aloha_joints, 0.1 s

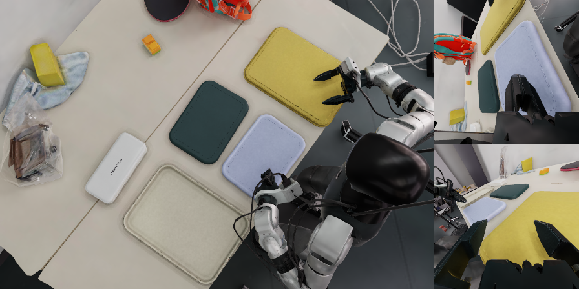R joints 17 -52 -9 16 59 -9 71, 196 -249 64, 66 73 -18, 67 -68 -32, 81. L joints 5 32 -7 -36 29 -15 -57, 189 42 65, 34 -75 -56, -70 20 -69, 0. Camera 193 290 1217, 14 -19 -97, -82 -57 0
[0.079, 0.564, -0.116, -0.625, 0.510, -0.260, -0.992, 0.00, 0.292, -0.899, -0.159, 0.285, 1.035, -0.152, 1.237, 0.98]

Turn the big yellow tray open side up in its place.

[-0.099, 0.487, -0.268, -0.522, 0.511, -0.221, -1.049, 0.00, 0.347, -0.919, -0.230, 0.362, 1.077, -0.139, 1.239, 1.00]
